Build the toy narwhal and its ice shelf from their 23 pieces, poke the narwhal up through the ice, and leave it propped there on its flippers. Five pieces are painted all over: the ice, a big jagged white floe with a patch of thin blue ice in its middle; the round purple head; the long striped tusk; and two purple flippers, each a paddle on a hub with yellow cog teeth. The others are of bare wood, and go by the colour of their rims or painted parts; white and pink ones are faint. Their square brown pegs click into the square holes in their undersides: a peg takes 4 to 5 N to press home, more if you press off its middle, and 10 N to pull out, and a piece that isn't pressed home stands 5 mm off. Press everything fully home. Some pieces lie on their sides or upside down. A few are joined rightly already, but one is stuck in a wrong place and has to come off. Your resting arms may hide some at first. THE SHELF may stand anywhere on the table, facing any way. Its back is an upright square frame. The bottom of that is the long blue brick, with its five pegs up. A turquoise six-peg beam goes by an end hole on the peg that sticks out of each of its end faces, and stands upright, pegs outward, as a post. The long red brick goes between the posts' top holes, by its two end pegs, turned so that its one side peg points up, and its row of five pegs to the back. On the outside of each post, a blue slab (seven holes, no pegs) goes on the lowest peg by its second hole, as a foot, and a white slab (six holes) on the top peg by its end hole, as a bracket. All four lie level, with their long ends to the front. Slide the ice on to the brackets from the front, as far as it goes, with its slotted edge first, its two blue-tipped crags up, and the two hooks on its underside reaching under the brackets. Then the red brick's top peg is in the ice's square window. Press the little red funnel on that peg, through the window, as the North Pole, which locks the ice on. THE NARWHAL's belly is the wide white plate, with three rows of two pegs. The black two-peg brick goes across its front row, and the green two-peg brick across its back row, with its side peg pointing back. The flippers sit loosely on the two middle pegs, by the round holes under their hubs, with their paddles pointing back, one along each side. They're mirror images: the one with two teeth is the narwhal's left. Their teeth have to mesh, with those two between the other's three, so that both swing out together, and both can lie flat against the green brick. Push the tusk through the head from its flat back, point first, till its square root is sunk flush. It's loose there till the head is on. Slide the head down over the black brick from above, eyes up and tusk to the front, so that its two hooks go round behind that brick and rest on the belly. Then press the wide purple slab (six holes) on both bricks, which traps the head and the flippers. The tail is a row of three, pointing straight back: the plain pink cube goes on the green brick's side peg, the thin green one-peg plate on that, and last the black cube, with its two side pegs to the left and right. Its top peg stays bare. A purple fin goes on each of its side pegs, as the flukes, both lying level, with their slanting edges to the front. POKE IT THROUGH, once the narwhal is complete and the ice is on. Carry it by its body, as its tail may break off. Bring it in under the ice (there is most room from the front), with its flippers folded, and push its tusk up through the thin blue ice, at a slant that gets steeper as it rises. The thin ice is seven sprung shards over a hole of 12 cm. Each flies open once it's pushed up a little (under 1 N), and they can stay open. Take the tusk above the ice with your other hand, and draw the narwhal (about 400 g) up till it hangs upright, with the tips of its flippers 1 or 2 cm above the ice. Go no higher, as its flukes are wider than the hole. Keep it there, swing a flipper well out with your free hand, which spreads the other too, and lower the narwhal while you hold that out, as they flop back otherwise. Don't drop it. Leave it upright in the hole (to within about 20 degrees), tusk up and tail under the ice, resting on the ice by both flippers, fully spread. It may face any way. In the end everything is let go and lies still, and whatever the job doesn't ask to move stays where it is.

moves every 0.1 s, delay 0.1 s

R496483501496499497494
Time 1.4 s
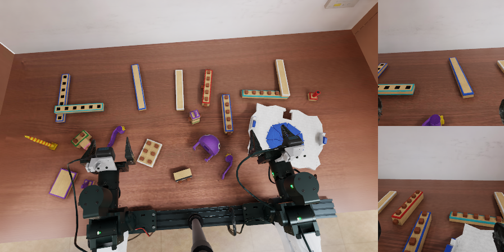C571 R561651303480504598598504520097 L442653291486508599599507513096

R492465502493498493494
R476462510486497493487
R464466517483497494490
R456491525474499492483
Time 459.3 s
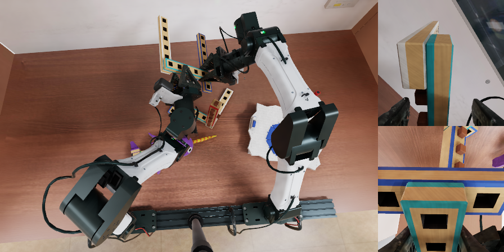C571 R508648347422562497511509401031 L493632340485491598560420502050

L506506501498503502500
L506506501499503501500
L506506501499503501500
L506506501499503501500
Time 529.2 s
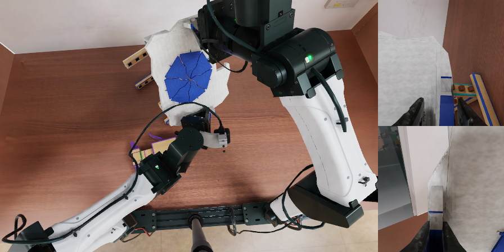C571 R502587341446546570516588455009 L515642310542533585518588457026

R500499498 L501502498
R500499498 L501502498
R500499498 L501502498
R500499498 L501502498
R500499498 L501502499
R500499498
R500498498
R500498498
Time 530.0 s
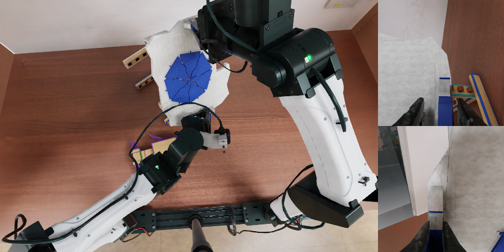C571 R502587341446546570516588455009 L515642310543533584518588456026

R500498498
R500498498 L500501500500500501474
R500498498 L499501500500500501474
R500498498 L500499500500500500492
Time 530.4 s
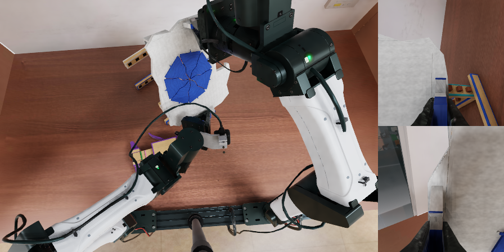C571 R502587341446546570516588455009 L515643309543534584517588456009

R500498498 L500499500500499500492
R500498497 L500498500500500500492
R500498498 L500498501
R500498498
R500498498
R500498498
R500498498
R500498498
R500498498
R500498498
R500498498
R500498498
R500498498
R500498498
R500498498
R500498498500499500516
R500498498500499500516
R500498498500499500512 L500498500
R501498498 L500493502502499498492
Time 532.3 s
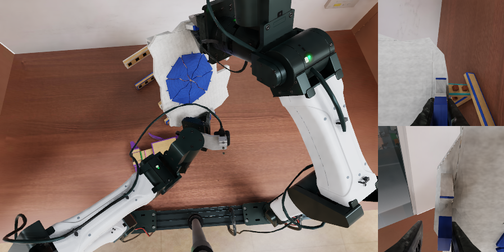C571 R502587340445546569516588455023 L515645309543536583515587454009

R501497499 L499492502502498498492
R501498499 L499492502502498498492
R520473476504499501500 L499492502502498498492
R539448453508498503500 L499492502502498498492
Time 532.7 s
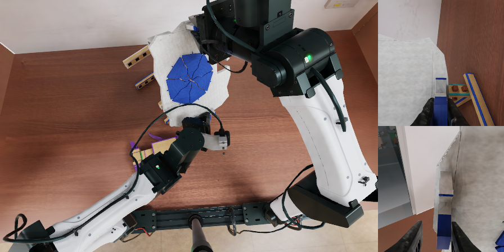C571 R502588339445548568518586453023 L515645309543536583515587454009

R528460463506499502500 L491474507501495491492
R512478485505501502500 L483456512499493484492
R500501502 L478451513495492479492
R496515510497501497500 L475452512493493475492
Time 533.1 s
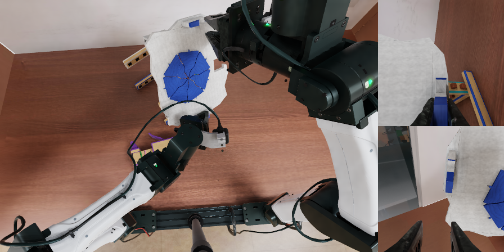C571 R509578330443543570515589457023 L512640311542538583522584450009

R505515504500500498500 L475462508488495474492
R513513497504499499500 L475471506484496474492
R509528490503499499500 L476471506483497473492
R506536487503501500500 L477468505484497472492
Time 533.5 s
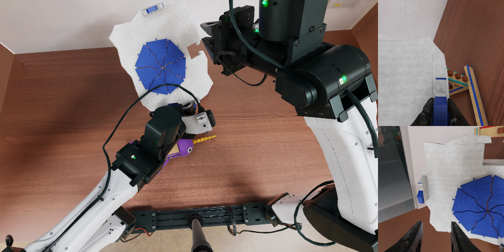C571 R508586331443543569515589457023 L501635314543544578543566439009

R501553487499495505500 L479474507482497472492
R500567490495489510500 L480483509480498473492
R495574487491482513500 L480485509480498474492
R493573484490478515500 L480488509480499474492
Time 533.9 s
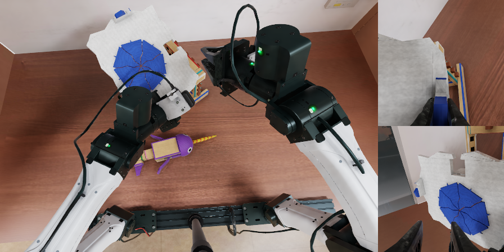C571 R509605330434538565509590457023 L491631318549550571562538431009

R488577482489475515500 L483490506482499475492
R485583482487474514500 L485491506485500477492
R486582479486474514500 L493506501487501481492
R486583478486474513500 L498519498489501485492
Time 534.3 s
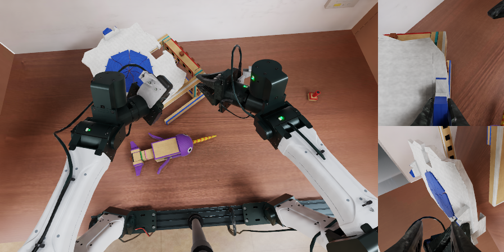C571 R505630327416529546505588453023 L483632321557552564570509430009

R486576476488481508500 L502520496493501490492
R484569476491487504500 L502522495494501495492
R486554481494493502500 L505515495498503498492
R488546484495496500500 L509508495502505501492
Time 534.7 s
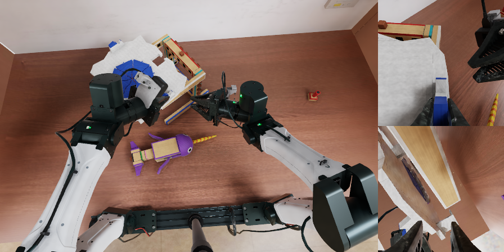C571 R500652322408525530506585448023 L484636320562550560570499429009

R492534488496498499500 L507506495502505501492
R494525491497499499500 L505505497502503501492
R496515495 L503506497502503501492
R498511497 L503506497502502501492
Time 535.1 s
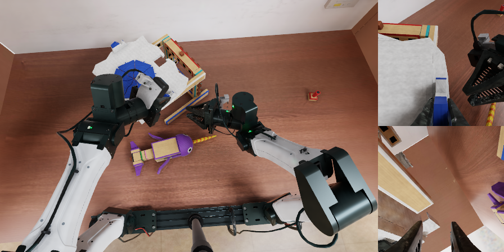C571 R498659319407525527507584446023 L485636320563550560569499428009

R500508498 L503506497501502501492
R500508499 L502506497
R501508499 L502505497
R501508499 L502505497
R500508499 L502505497
R501508499 L502505497
R501508499 L502505497
R501508499 L502505498
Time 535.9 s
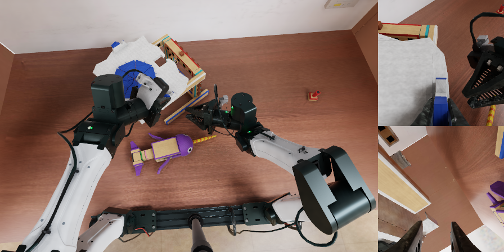C571 R498659319407525527507584446023 L485637320563550559569499427009

R500508499 L502502498
R500508499
R500507499
R500505499
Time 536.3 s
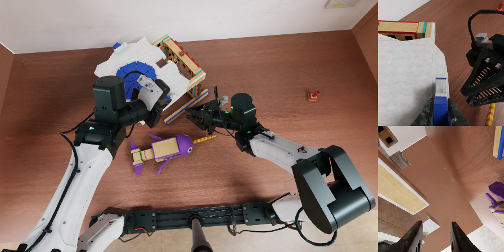C571 R498660319407525527507584446023 L485638319563550559568500427009

R500505499
R500505499
R500505499
R500505499
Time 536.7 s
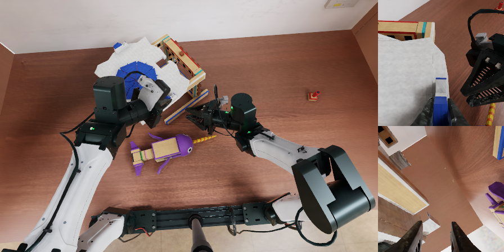C571 R498660318407526527507584445023 L485638319564550559568500426009

R500504499
R500503500
hold
hold
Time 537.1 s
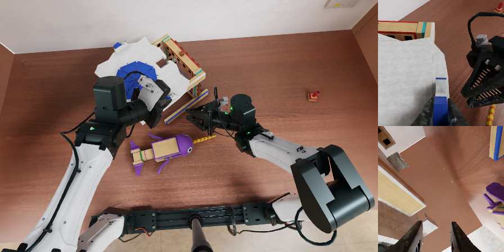C571 R498661318407526527507583445023 L485638319564550559568500426009

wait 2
L500504504500498500492
L500509508499496500492
L502513509498496500492
L502518510496496501492
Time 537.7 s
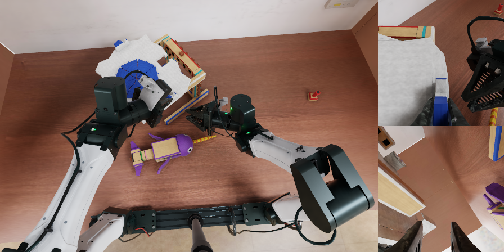C571 R498661318407526527507583445023 L486637320564548560567503426009

L503522511495496501492
L503524512495496501492
L501501512501497501492
L499477511508498502492
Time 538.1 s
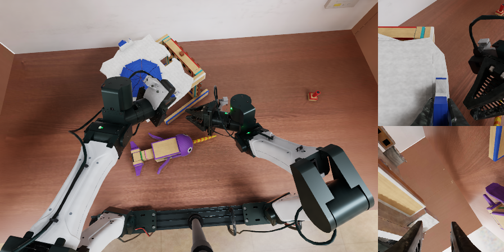C571 R498661318407526527507583445023 L489641322564548560567503426009

L498482509506499501492
L499489507504499501492
L499497505501499501492
L499501504500499501492
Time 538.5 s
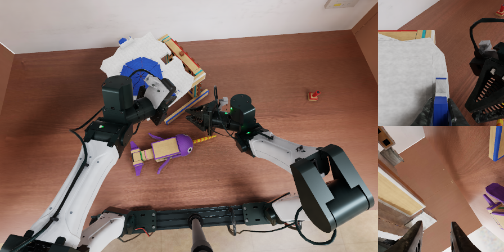C571 R498661318407526527507583445023 L489639323564547561567505426009

L499503503499500501492
L500506503
L500508502497500500492
L500511501496500500492
L501514501495501500492
L501514501496500500492
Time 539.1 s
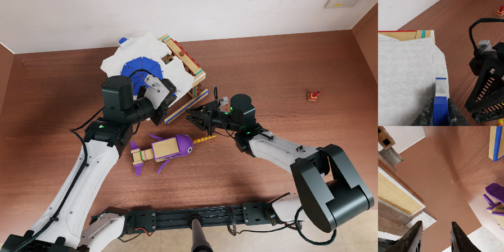C571 R498661318407526527508583445023 L489639323565547560566504425009

L500513502496500500492
L500511502496500501492
L500509503497500501492
L500508503497499501492
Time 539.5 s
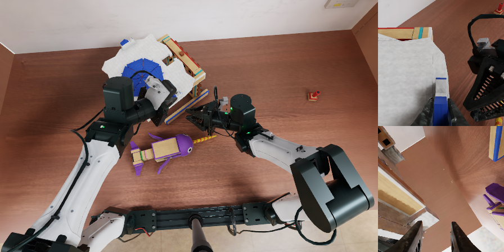C571 R498661318407526527508583445023 L489641322565547559566504425009

L500508503497499500492
L499508503497499500492
L499508503497499500492
L499508503497499500492
L499508503497499500492
L499508503497499500492
L499508503497499500492
L499507503497499500492
L499505502
L499502501
hold
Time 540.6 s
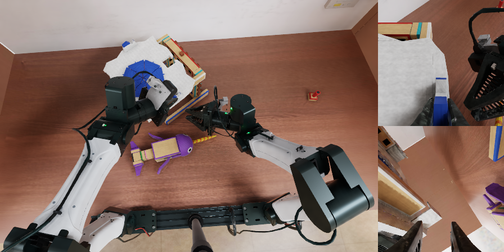C571 R498661318407526527508583445023 L489643323565549558566502425009

hold
hold
hold
hold
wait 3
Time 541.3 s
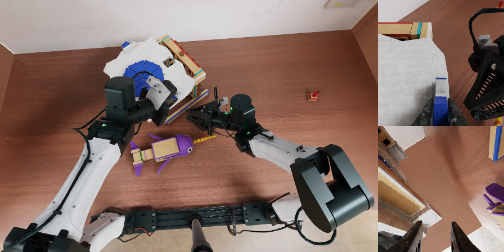C571 R498661318407526527508583445023 L489643323565549558566502425009

hold
L502490510501498500492
L505480519503496499492
L503482517502495500492
L501486510501496501492
L499492504501498501492
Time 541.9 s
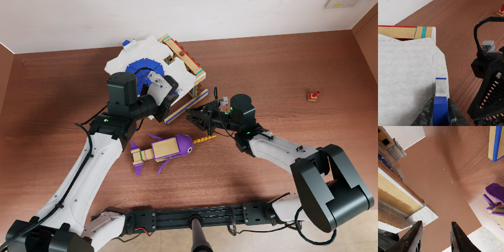C571 R498661318407526527508583445023 L490642325564549559568500426009

L500494503
L500497502502500501492
L501500500
L501502499501502501492
L501503498
L502503498
L502504498502503501492
L502504498502502501492
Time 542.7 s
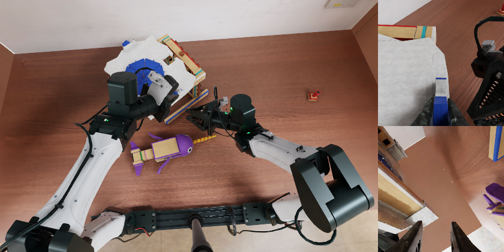C571 R498661318407526527508583445023 L490642325564549559568500426009

L502503497
L502502498
L502502498
L502502498
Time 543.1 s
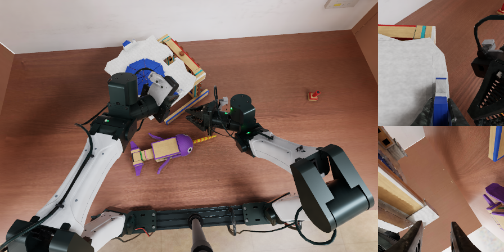C571 R498661318407526527508583445023 L490642325564549559567501426009

L502502498
L502502498
L502502498
L502501498
L501500498
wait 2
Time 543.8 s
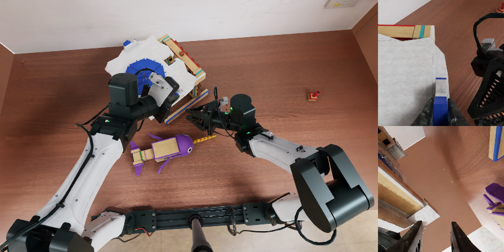C571 R498661318407526527508583445023 L491643325564549559567501425009

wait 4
L504490508501498500492
L507480518503496499492
L511480522503495499492
L511481524503495498492
L512482523504495498492
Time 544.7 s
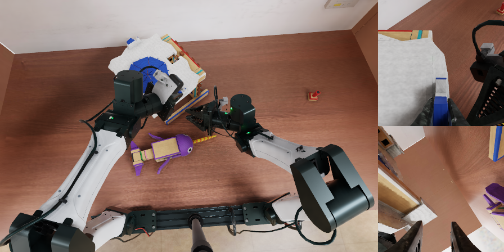C571 R498661318407526527508583445023 L494642328564550558567501425009

L512483522504496498492
L512483522503496498492
L513483522503496498492
L509482519504496498492
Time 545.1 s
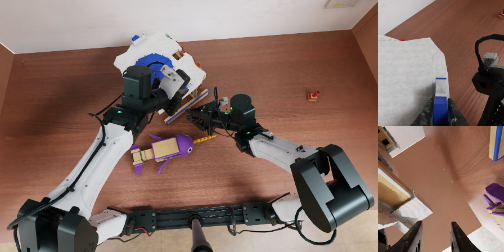C571 R498661318407526527508583445023 L499642331564549559567501426009

L503485514502496499492
L498486510501496499492
L499489507501498499492
L500492506
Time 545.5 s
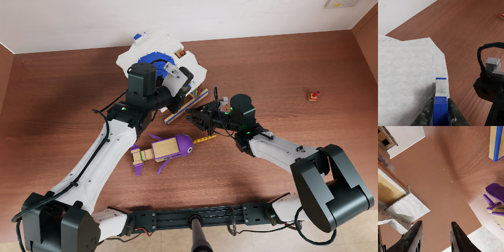C571 R498661318407526527508583445023 L500642332564550559568501426009

L500495505501499500492
L500497503501500500492
L501500502
L501500502501501500492
L501501501
L501501501
hold
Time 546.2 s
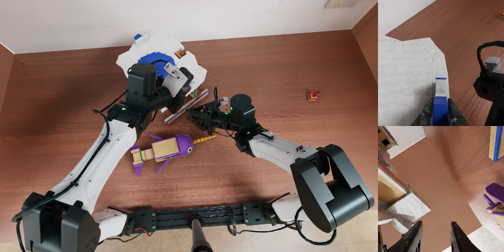C571 R498661318407526527508583445023 L500642332564550559567501426009

hold
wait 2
L504500501499501498492
L507501501498500497492
L497484507501496497492
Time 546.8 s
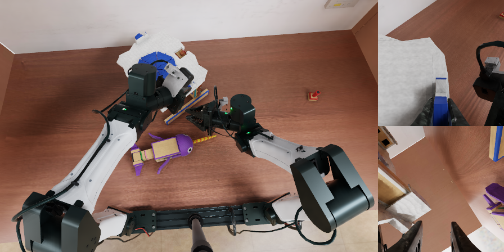C571 R498661318407526527508583445023 L500642332564549559567502426009

L487468512505492498492
L490475510504494499492
L494481508503496499492
L496486506503497499492
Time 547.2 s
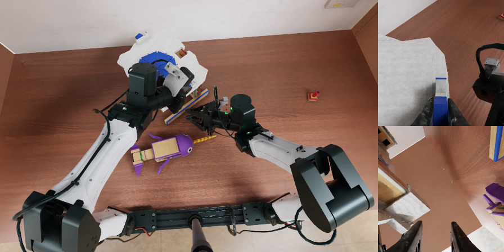C571 R498661318407526527508583445023 L500642332564549559567501426009

L498489505502498499492
L499492504
L499495504502498500492
L499497503501499500492
L500500502
L502502502501500500492
L502502501
L501501501
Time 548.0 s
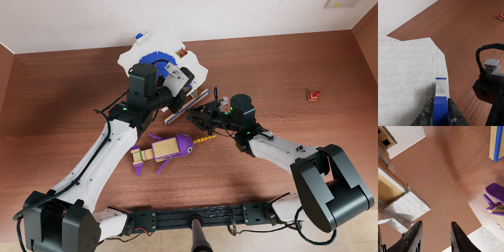C571 R498661318407526527508583445023 L501642332564549559567502426009

hold
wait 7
R514488510506503496500 L501500501500500500516
R528476519512505491500 L500500501499500500516
R546475524517506484505 L492472500502499499513
